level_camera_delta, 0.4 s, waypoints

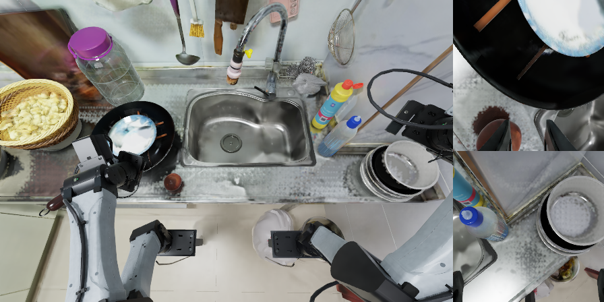R 404 375 207, 34 83 45, 79 0 -61, 98. L -286 576 215, -2 87 49, 32 -46 83, 26. Camera 709, -2 91 42, 100 2 0

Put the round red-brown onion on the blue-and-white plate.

R500500500500500500501 L531510485493557523501
